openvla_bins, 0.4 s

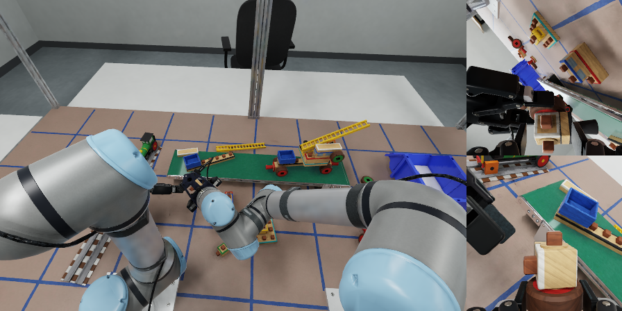R -117 126 878, -26 -1 97, 70 -69 18, 51. L -190 121 860, 96 8 27, -27 3 96, 48. Camera 897, 1 -67 -74

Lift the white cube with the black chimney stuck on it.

128 128 128 128 128 128 32 133 129 130 128 128 128 137
